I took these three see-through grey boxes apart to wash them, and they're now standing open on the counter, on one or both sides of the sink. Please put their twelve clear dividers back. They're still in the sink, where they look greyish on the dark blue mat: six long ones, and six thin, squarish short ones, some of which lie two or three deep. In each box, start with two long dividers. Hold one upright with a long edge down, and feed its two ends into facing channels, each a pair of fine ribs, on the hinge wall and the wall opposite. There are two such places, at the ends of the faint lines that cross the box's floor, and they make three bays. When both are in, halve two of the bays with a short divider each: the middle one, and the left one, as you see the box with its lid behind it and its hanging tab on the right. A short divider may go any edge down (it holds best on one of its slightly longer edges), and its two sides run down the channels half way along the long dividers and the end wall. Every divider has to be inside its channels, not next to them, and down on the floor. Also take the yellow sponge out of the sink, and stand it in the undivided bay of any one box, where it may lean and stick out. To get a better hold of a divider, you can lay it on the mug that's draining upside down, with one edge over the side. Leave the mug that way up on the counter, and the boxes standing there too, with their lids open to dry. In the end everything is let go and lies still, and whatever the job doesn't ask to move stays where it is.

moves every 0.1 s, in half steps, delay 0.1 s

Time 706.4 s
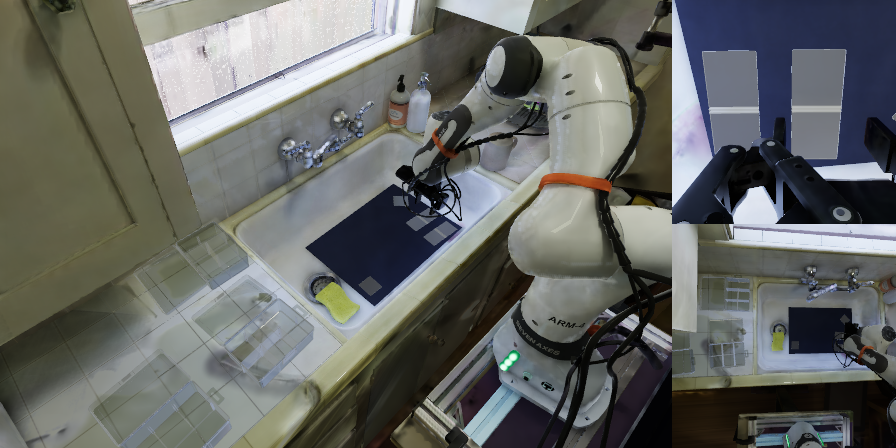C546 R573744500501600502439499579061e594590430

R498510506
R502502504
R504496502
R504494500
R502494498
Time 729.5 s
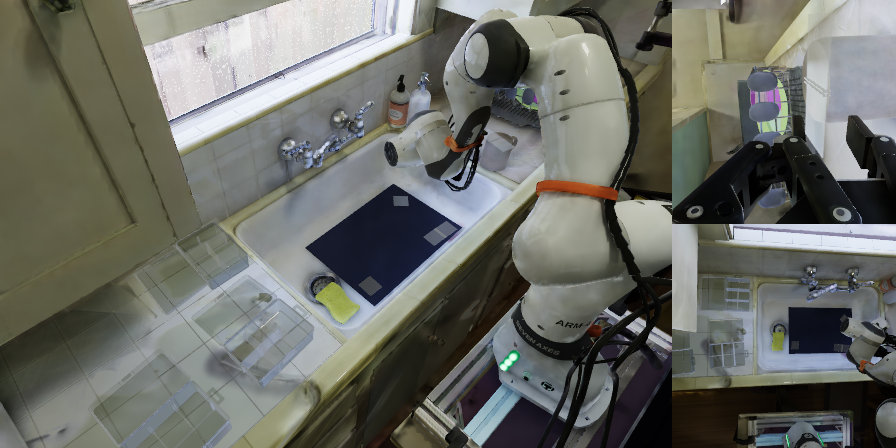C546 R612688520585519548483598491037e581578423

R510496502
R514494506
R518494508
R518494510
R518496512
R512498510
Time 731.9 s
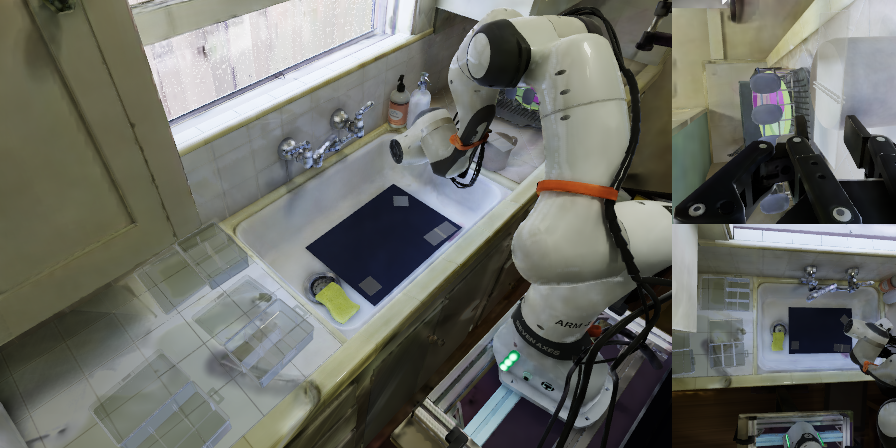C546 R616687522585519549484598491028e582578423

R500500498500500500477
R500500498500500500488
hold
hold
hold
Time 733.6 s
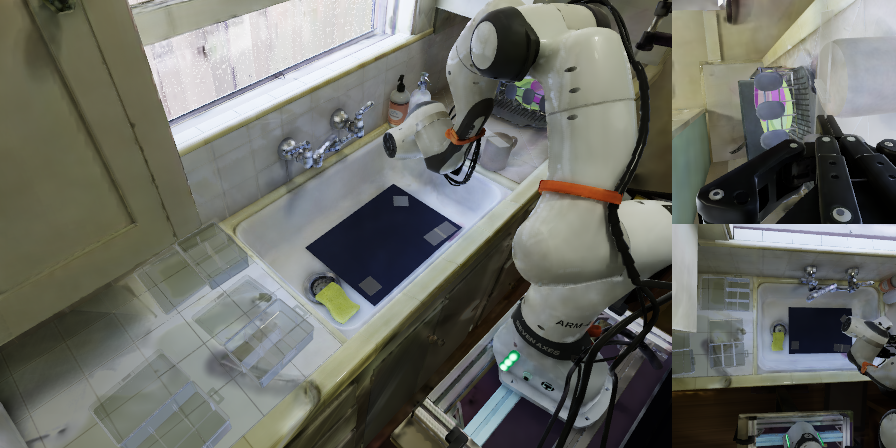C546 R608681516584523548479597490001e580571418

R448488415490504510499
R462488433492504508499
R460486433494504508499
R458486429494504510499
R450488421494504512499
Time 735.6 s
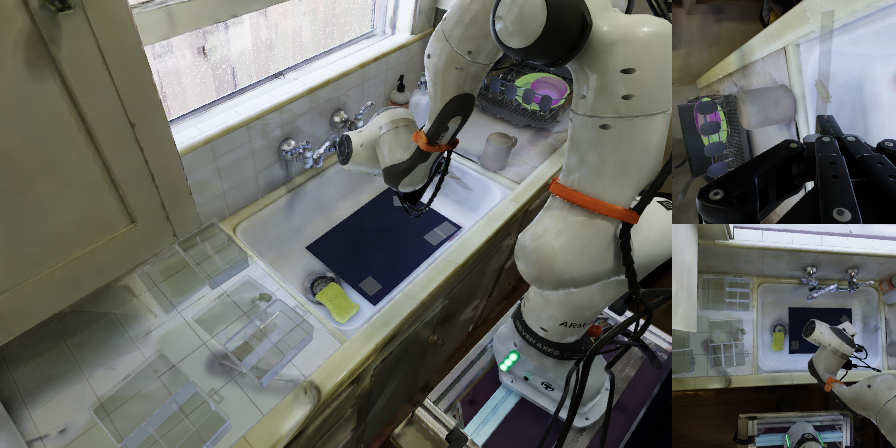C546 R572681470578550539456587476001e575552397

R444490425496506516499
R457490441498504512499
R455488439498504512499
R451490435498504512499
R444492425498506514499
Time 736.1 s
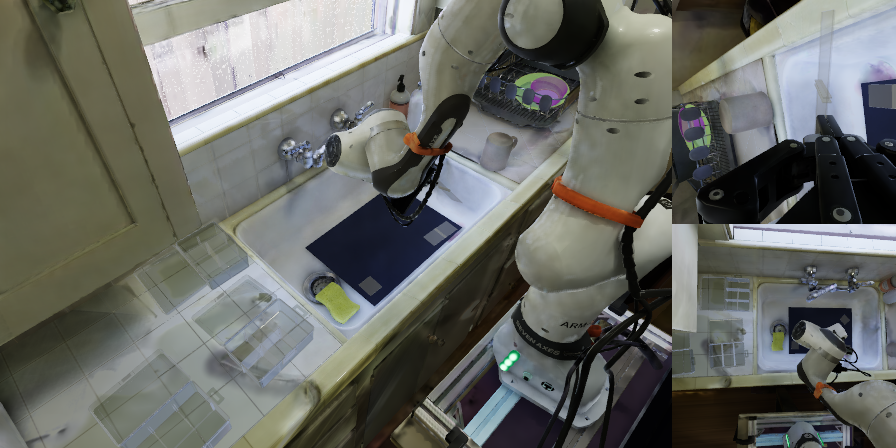C546 R563681459575556536450583473001e574549392

R455490441500504512499
R453488439500504512499
R451490435498504514499
R444490427496506516499
R455490443498504512499
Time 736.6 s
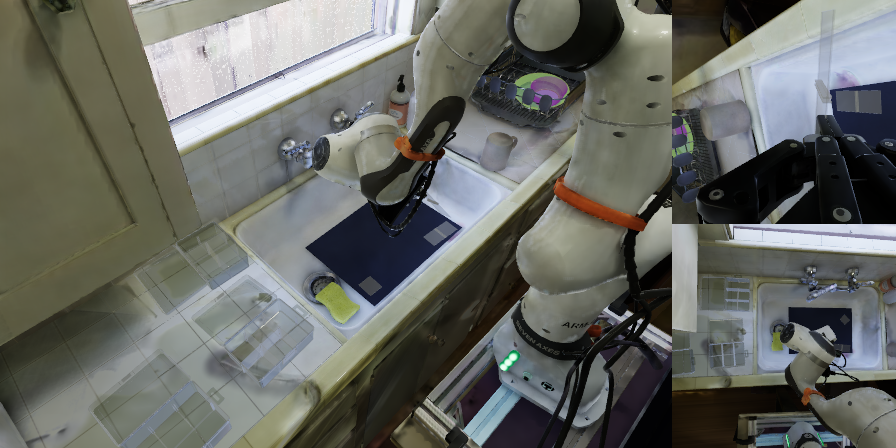C546 R554681447571563532444578472001e573547387

R453488441500504512499
R451490437498504514499
R444492427498506516499
R455490443498504512499
R453488441500504512499
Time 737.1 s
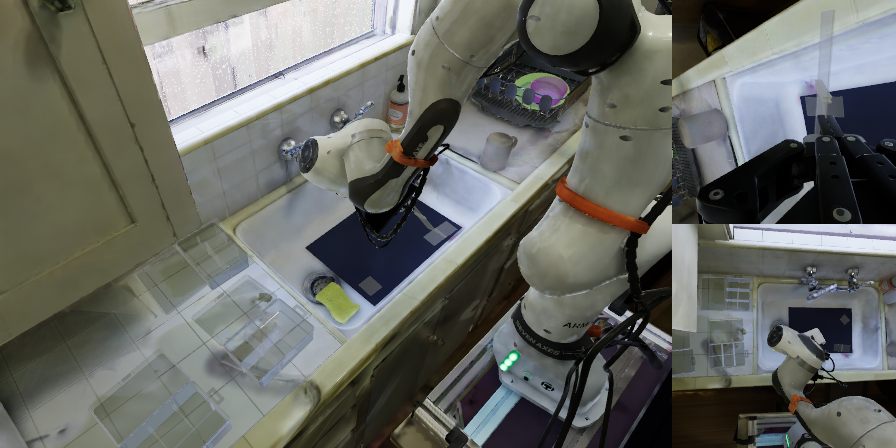C546 R544681435567568530439573470001e572545382

R449490435498504512499
R442490427498506514499
R453490441498504512499
R451490441498504512499
R449490437498506514499
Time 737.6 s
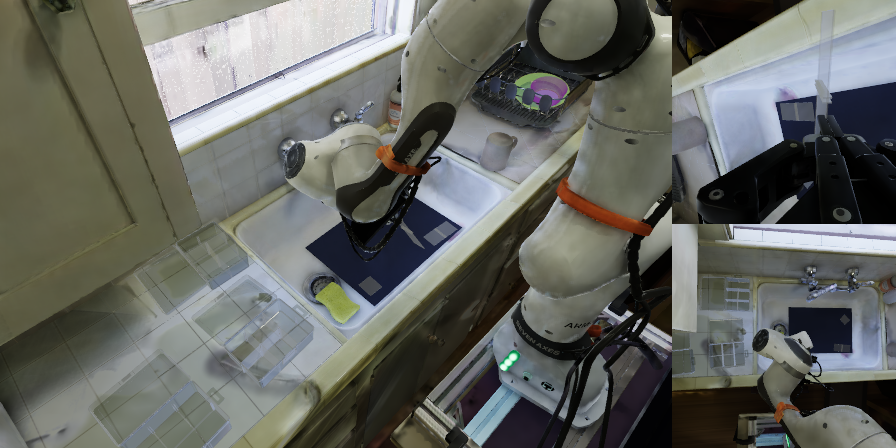C546 R536681424562573528434568468001e571544378

R442490429496506514499
R453490443498506512499
R449488441498504512499
R443490439498506514499
R436490429498506516499
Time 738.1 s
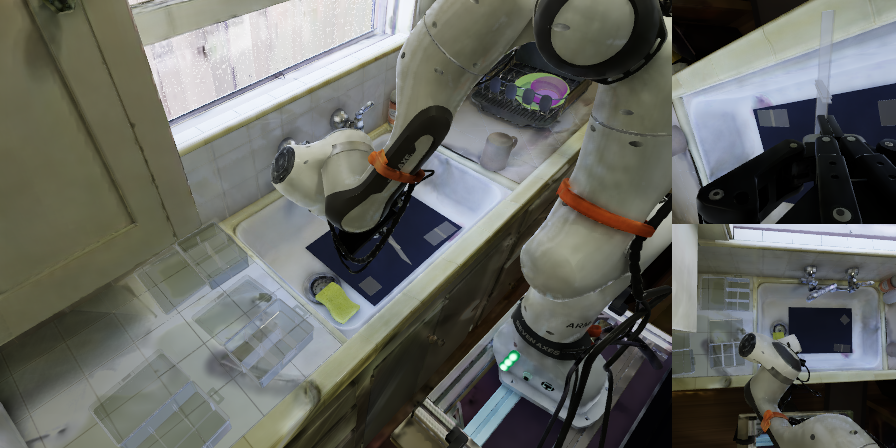C546 R527681413558578524429562467001e570543375

R447490443498506512499
R443488441498504512499
R439488439498506512499
R432488430496506514499
R443488445498506512499
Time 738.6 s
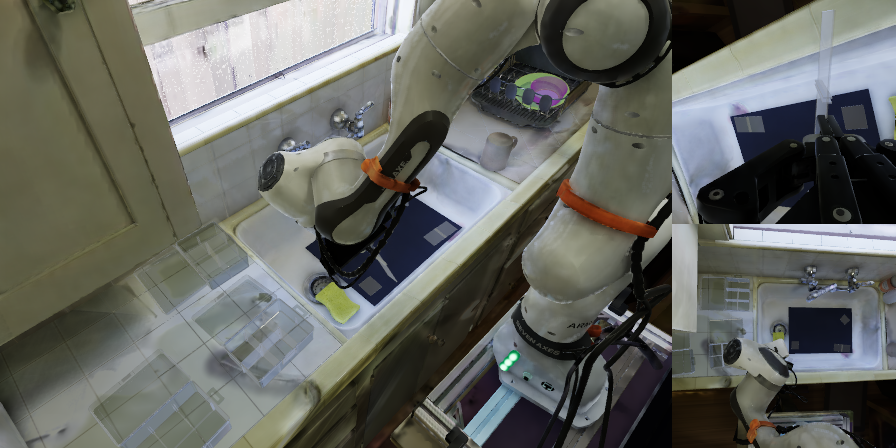C546 R519681401552582522425557467001e569543373

R439488441496506512499
R435490437496506514499
R428492426494508516499
R441492441496506512499
R439494439496506512499
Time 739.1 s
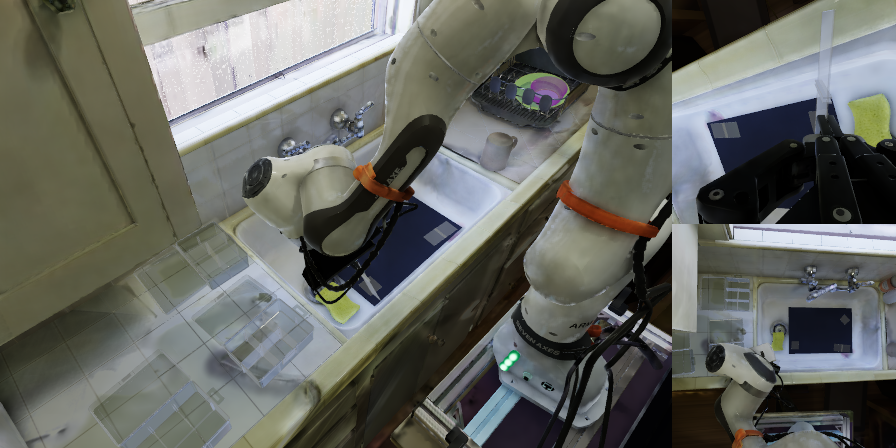C546 R510681391547586520421551466001e568543371

R433496434494506512499
R424498424492508514499
R435498439492508510499
R433498436492508510499
R427500434492508512499
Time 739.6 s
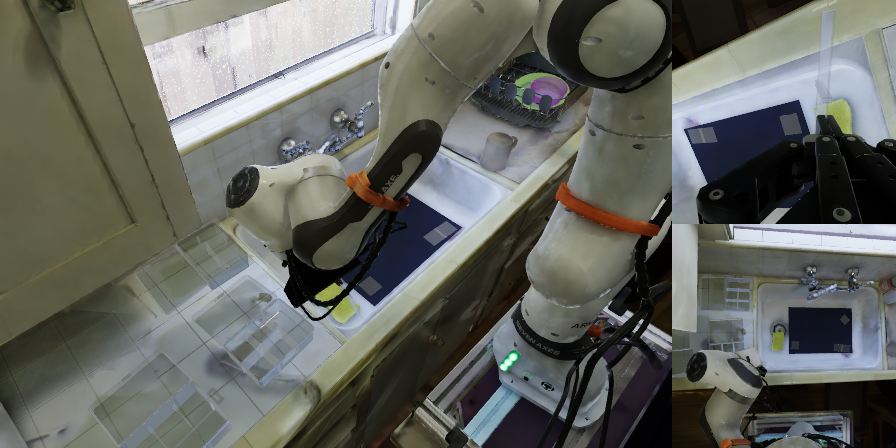C546 R500680380540590518417544466001e566543370

R418500426492508514499
R433500438492508510499
R431500436492508510499
R425502434490508510499
R416502428490508512499
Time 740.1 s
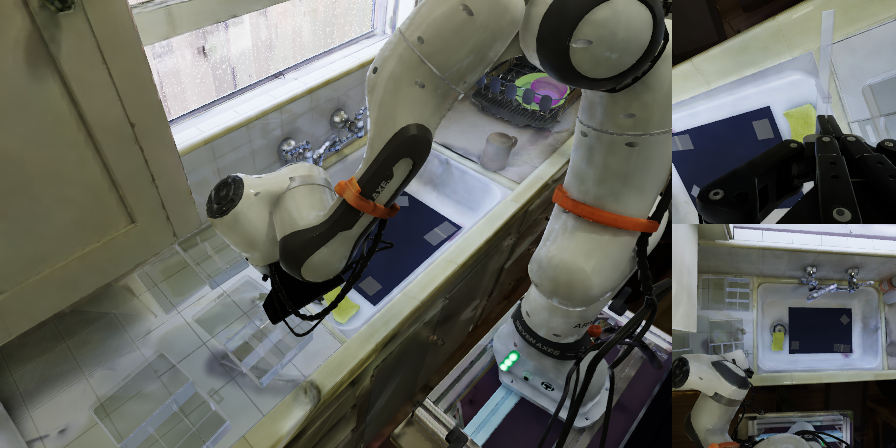C546 R490680370534593515413537466001e562545371

R431502440492508510499
R427502440492508510499
R423502440492506510499
R411502434492506512499
R427502448494506510499
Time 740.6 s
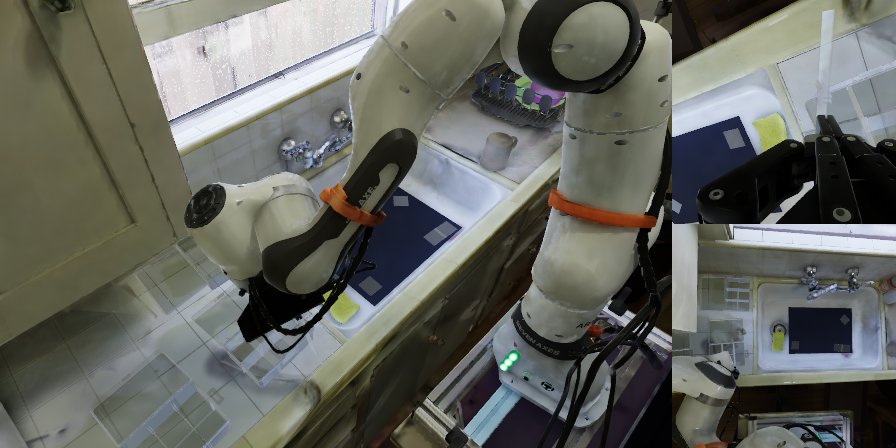C546 R479681360527596511411529466001e558548373

R423504448494506510499
R417506450494506512499
R407506444494506514499
R423506456496506510499
R421508456496506510499
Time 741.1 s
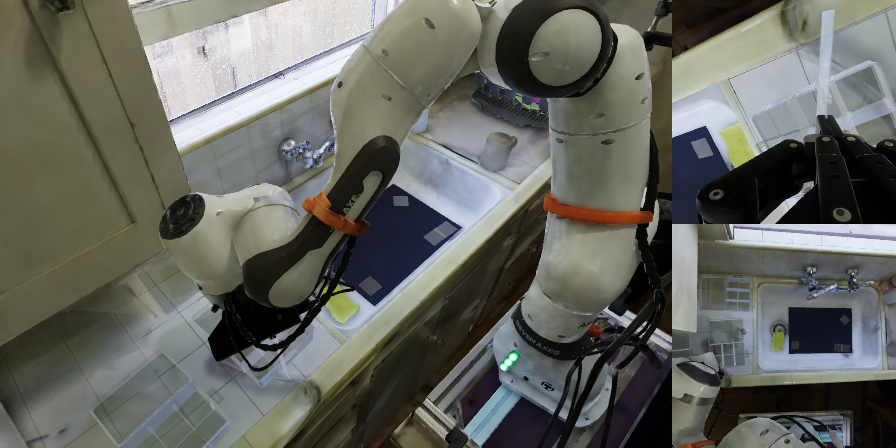C546 R469681351521598508409522466001e552552374

R415510456496506510499
R403510450494508512499
R421510460496506510499
R417510458496506510499
R413512458496506510499
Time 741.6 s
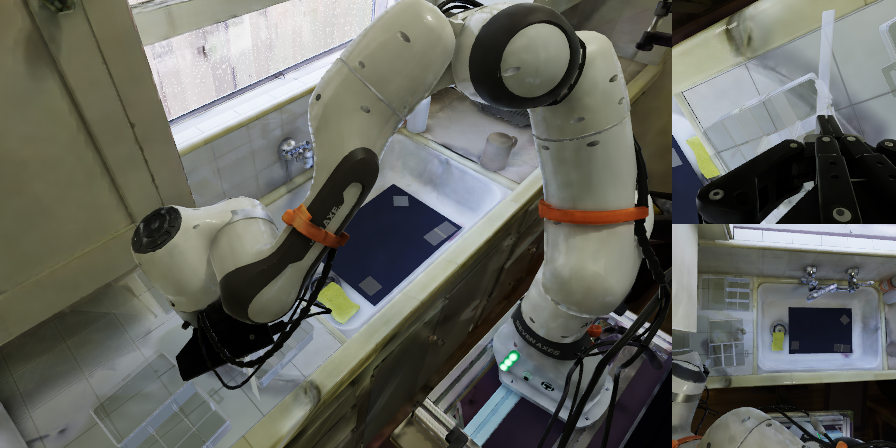C546 R456682342514599505407515467001e545557374

R403510452496508512499
R421510460496508510499
R419514458496508510499
R419518460496506510499
R417518462496506510499
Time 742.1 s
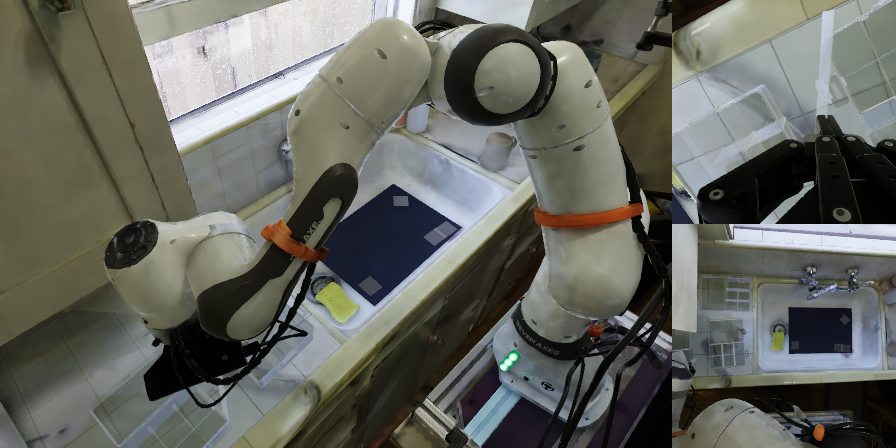C546 R446682334508600502406508467001e540562373

R423524464496506508499
R431526470498508508499
R441526477498508506499
R448524483498506506499
R458524489500506504499
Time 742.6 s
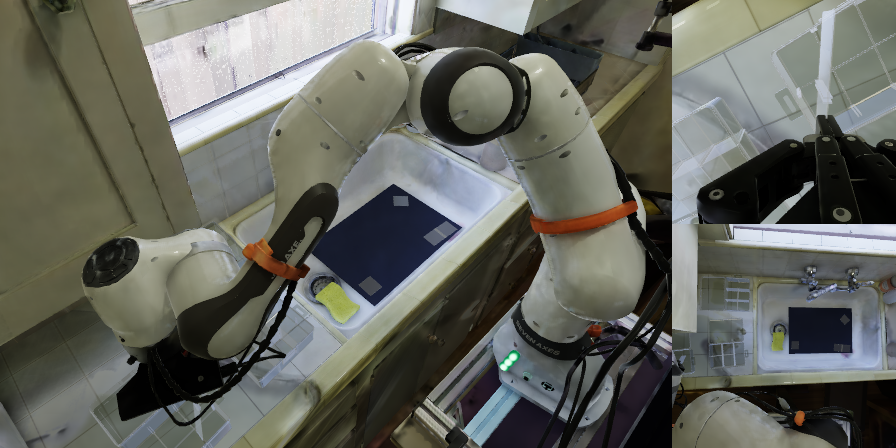C546 R436686328502600500405502468001e534568371

R466524495500506502499
R470526497500506502499
R472526497500506502499
R474526497500506502499
R476522499500506502499
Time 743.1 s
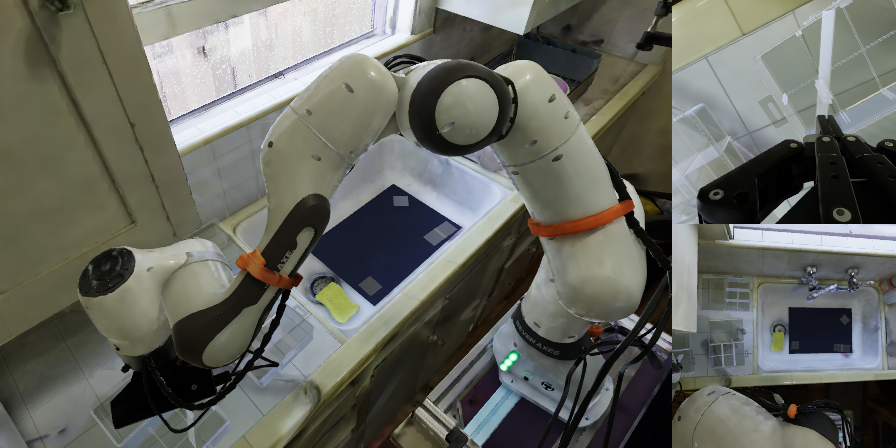C546 R433689326501600499405501468001e531571370

R478516500502506502499
R480512502
R482508502
R482506502
R482506504
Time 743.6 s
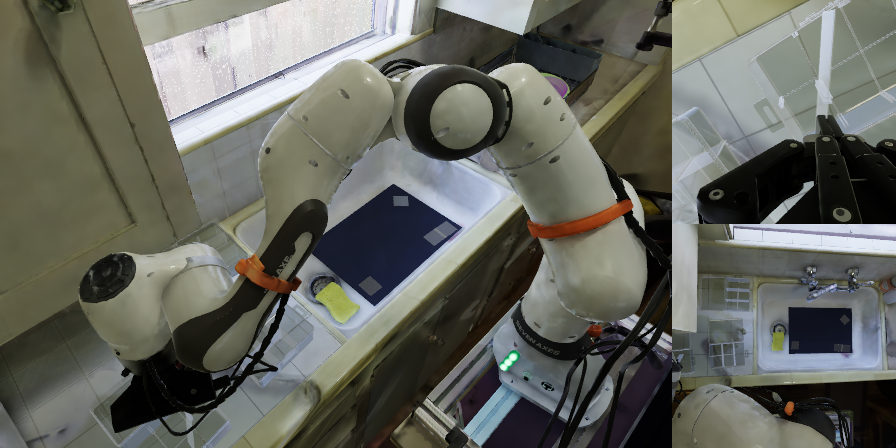C546 R432690326501600500405501469001e530573370

R484506502
R490506502
R496504500
hold
hold
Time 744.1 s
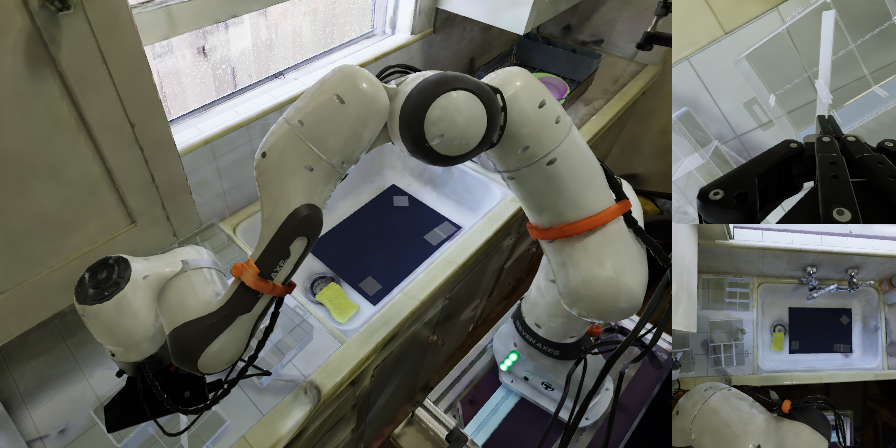C546 R430692326500600500404500471001e529574370

R504496502
R504496502
R504496502
R504496502
R504496502
R504496502
R504496500
R504496500
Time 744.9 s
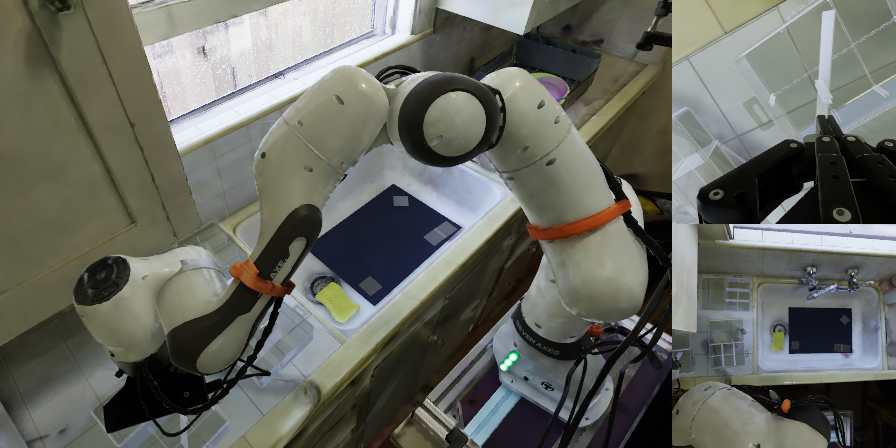C546 R430691326501600500404501471001e529574370

R502496500
R502496500
R502496500
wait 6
R500510502502498498499
R496516504504498498499
R494524504
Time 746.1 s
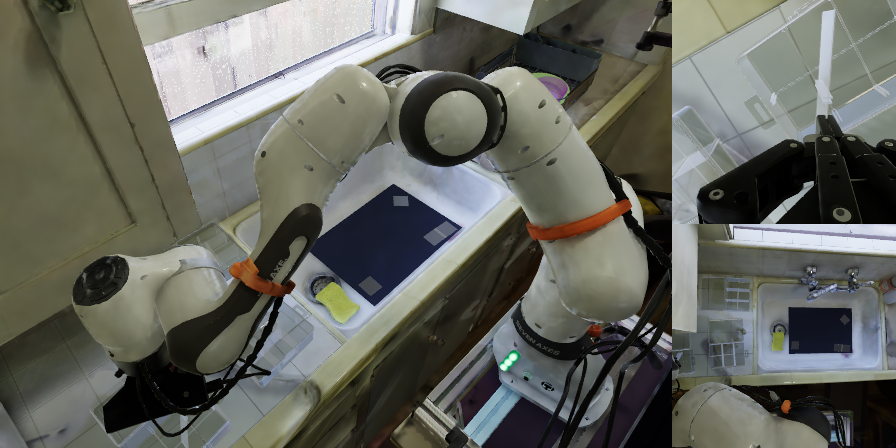C546 R430691327501600501404501471001e529574369

R490530502504498500499
R488536502
R488540500
R486534498
R484526498
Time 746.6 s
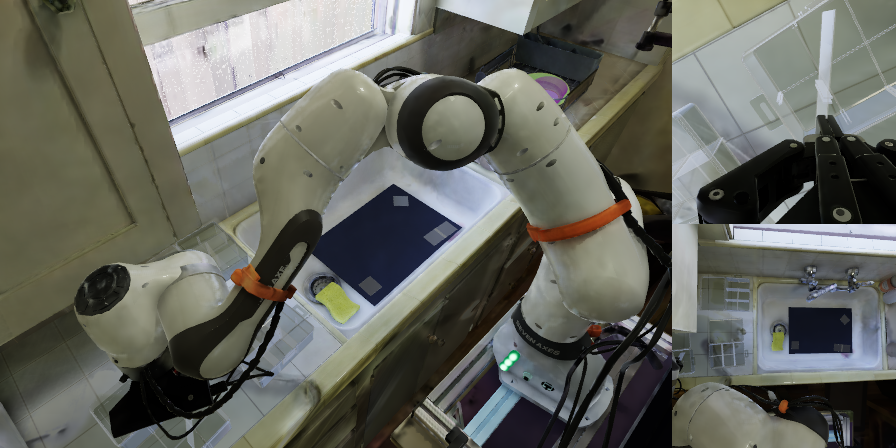C546 R432694327502600503405503469001e528575369

R480520496
R476516493500486504499
R474516491500470504499
R474516489498454502499
R474516487496446500499
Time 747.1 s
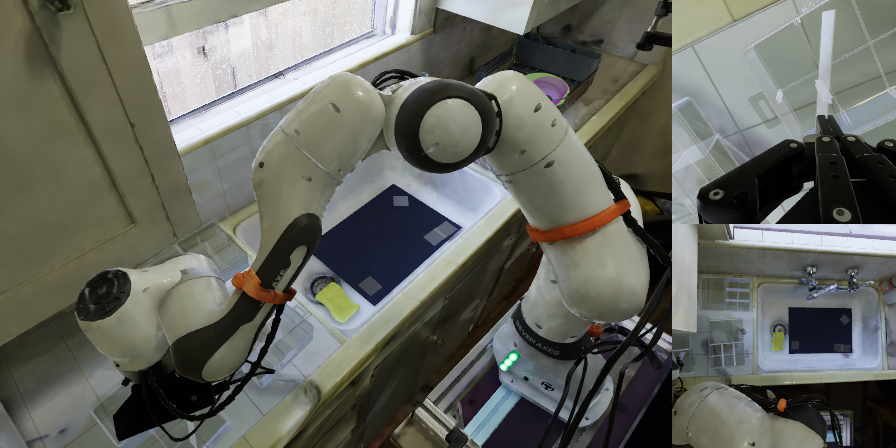C546 R431695327501600505408503460001e528576368

R474516487496444500499
R474516487496444500499
R476516487496442500499
R476514489496442498499
R480514492496458498499
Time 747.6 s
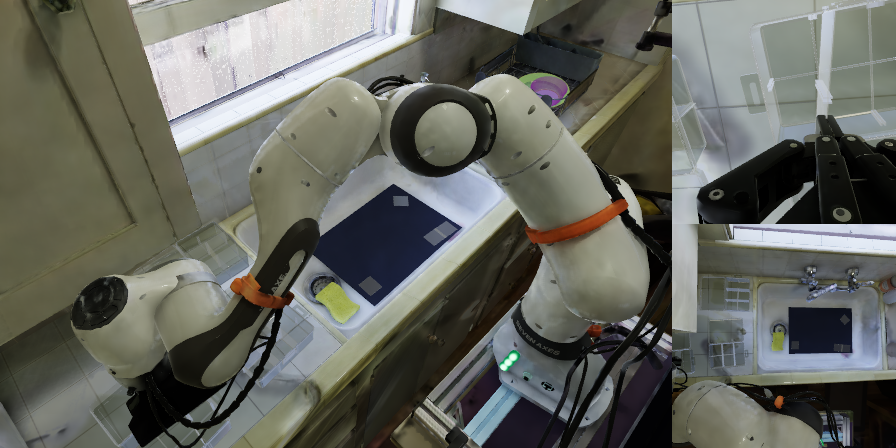C546 R429695326499600506425503434001e527578368

R482514496494474498499
R486514498494486500499
R488514498494492500499
R488512498496494500499
R488512498496496500499
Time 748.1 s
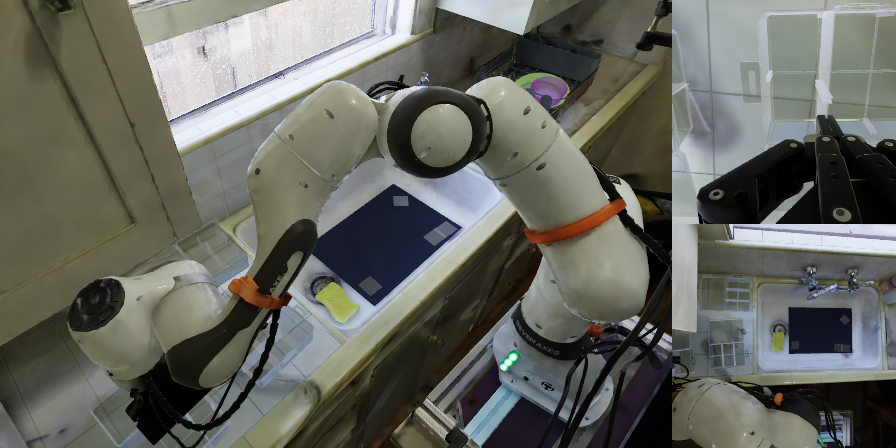C546 R428696325499600505434504425001e526579369

R490512498
R492510498
R494506498
hold
hold
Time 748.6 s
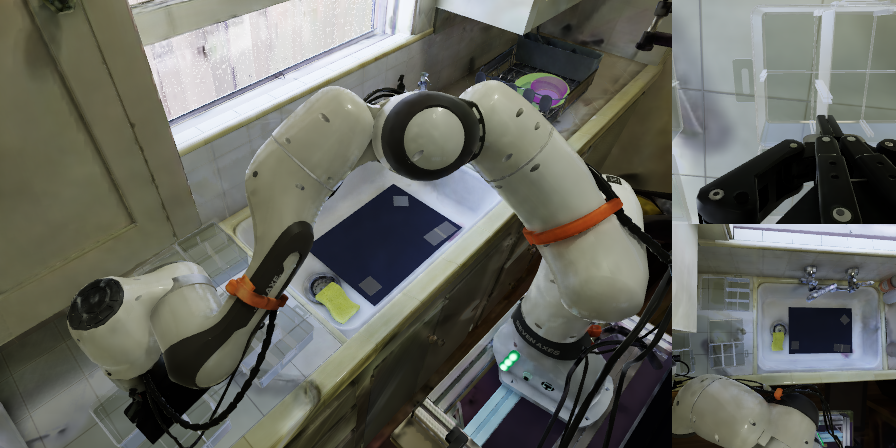C546 R426698325500600503435502424001e525582370

R500496500
R502496502
R504496502
R504498502
R504498502
R504496502
R504496502
R502496502
R502496502
R502496502
R502496502
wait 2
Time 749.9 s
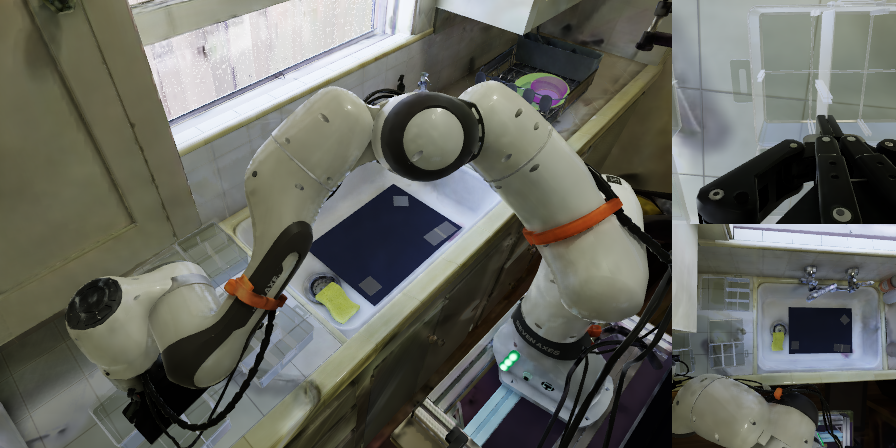C546 R426697325499600503435502424001e525582370

hold
R504502500
R504502498
R504502500
hold
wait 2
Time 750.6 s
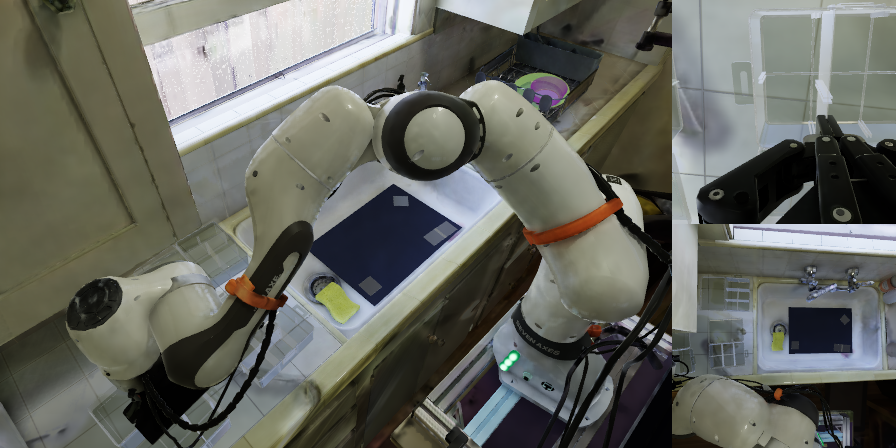C546 R427697325500600504435503424001e525582370

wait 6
R498502498498498500499
R496504498
R496506498
R496506498
R496506496
R496506496
R496506496
R496506496
R496506496
R496506496
R496506496
R498504498
R498504498
hold
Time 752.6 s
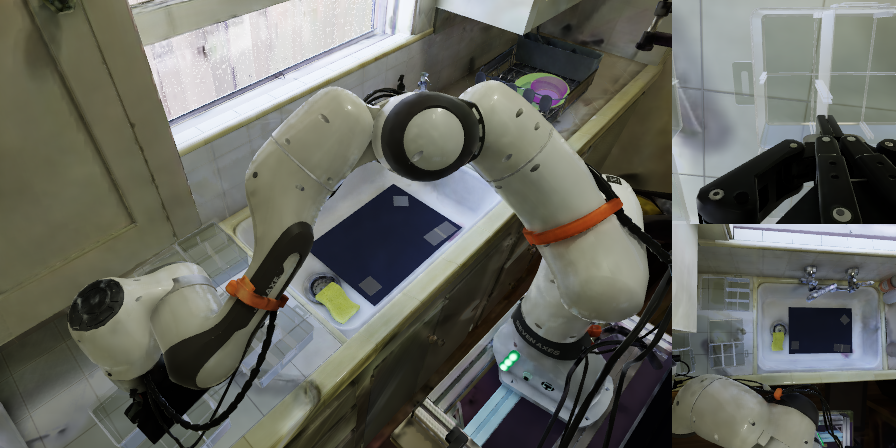C546 R427698325500600504436502423001e525582370

hold
hold
hold
hold
R496502500
R496502500
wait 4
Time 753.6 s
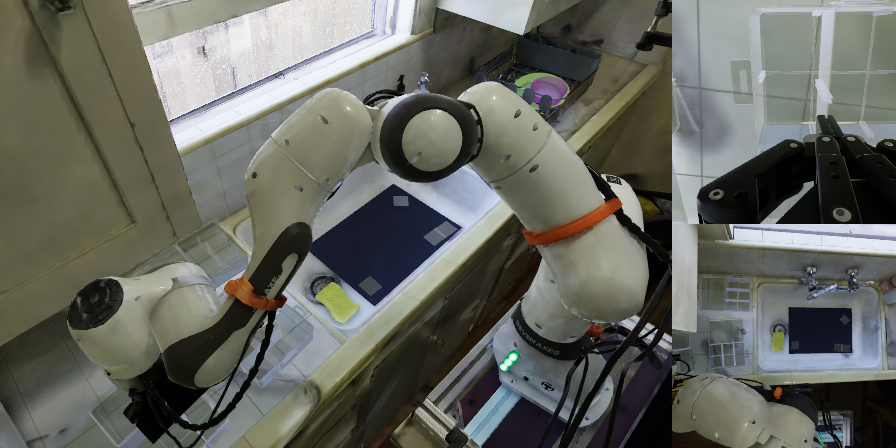C546 R426698325499600503436502423001e525582370

hold
R502502498500498500499
R502504498
R502504498
R502504498
R502504498
R502504498
R502504498
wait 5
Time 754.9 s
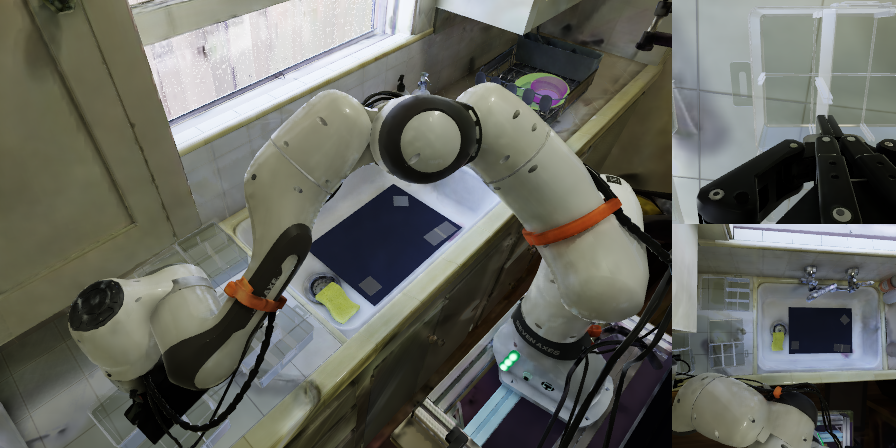C546 R426699325500600503437502423001e524583370

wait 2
R498498502502498500499
R496496502
R496498502
R496498504
R496498504
R496498504
R496498504
R496498504
R496498504
R498498504
R498498504
R500498504
R502498502
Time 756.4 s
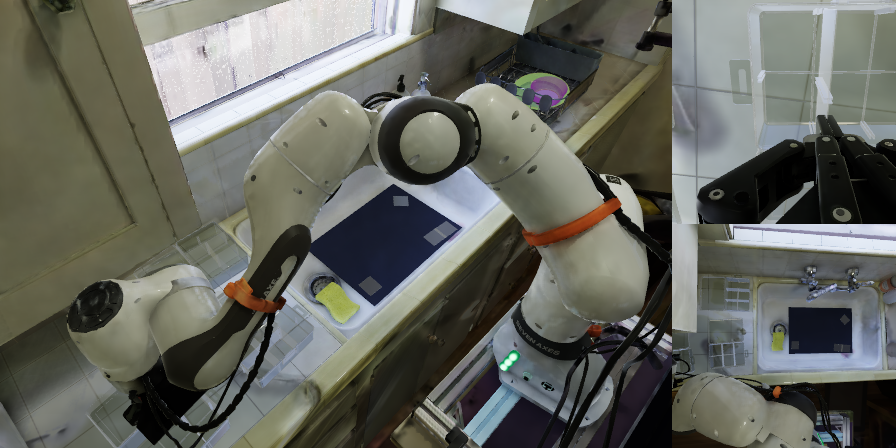C546 R425699325499600503437502422001e524583370

R502498502
hold
hold
hold
R502496502
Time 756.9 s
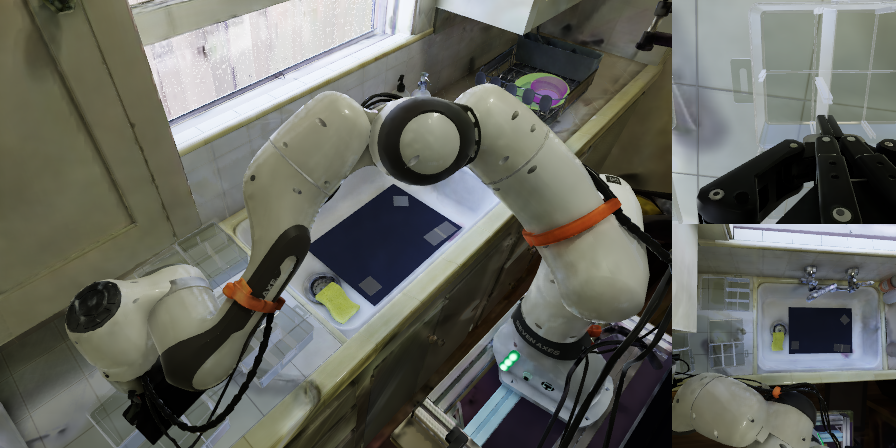C546 R426699325500600503437502422001e524583370

R502494500
R502494500
R502494500
R502494500500498500499
R500494500
R500494500
R502494500
R502494500
R502496500
R502496500
R502496500
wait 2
